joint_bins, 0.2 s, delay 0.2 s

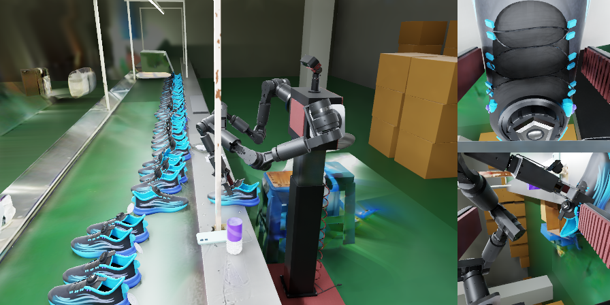R joints -84 92 134 -119 95 104 35, 398 -106 284, 10 96 -25, -3 -25 -97, 84. L joints 18 100 -68 -49 -51 123 -50, 373 144 63, -42 9 -90, -22 -98 0, 85. Camera 560 1711 847, -10 -93 -34, -99 11 0

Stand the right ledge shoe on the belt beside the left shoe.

128 128 128 128 128 128 128 255 128 128 128 127 128 129 127 103
